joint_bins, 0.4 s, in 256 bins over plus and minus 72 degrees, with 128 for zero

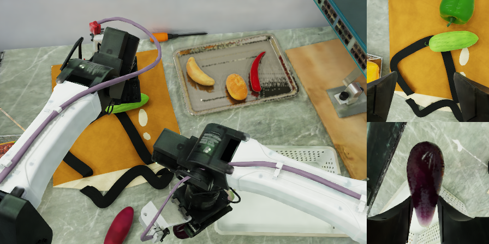R joints 58 107 94 -77 -19 -64, 159 -14 133, -26 18 -95, 84 53 -14, 34. L joints -24 109 98 -49 -31 -21, 436 195 174, 62 29 -73, 17 -96 -23, 87. Camera 21 38 804, 46 -3 -89, -8 -100 -1

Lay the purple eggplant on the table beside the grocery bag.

134 142 134 134 128 124 0 128 128 128 128 128 128 255
